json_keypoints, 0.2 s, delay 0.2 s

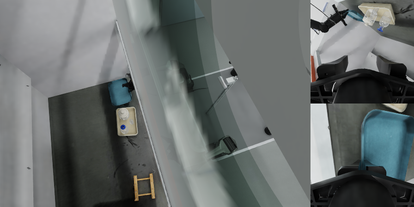R 501 -358 61, 45 1 -89, 89 -6 45, 5. L 428 148 248, 48 -86 -20, 72 51 -48, 66. Camera 522 328 1325, -13 -37 -92, -94 33 0
{"right": {"points": [447.0, -359.3, 168.4, 489.6, -357.1, 55.5, 511.9, -358.5, 66.7]}, "left": {"points": [370.4, 250.3, 271.2, 458.6, 169.4, 227.3, 397.0, 125.7, 268.1]}}

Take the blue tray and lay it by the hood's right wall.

{"right": {"points": [447.1, -364.1, 170.8, 495.8, -366.4, 60.7, 513.4, -367.3, 70.3]}, "left": {"points": [370.8, 251.0, 271.6, 458.9, 170.1, 227.8, 397.4, 126.5, 268.4]}}
